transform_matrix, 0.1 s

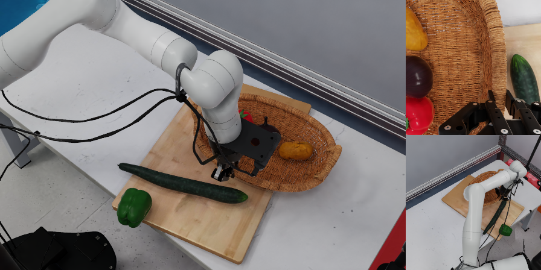R 563 -219 98, 21 14 -97, -82 -51 -25, 22. Camera 214 -774 971, 29 59 -75, 90 -44 0
matrix: 0.530 -0.821 0.211 0.563 -0.848 -0.512 0.136 -0.219 -0.003 -0.251 -0.968 0.098; gripper: 0.022

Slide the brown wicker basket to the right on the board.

matrix: 0.526 -0.824 0.211 0.565 -0.851 -0.509 0.133 -0.234 -0.002 -0.249 -0.968 0.097; gripper: 0.000
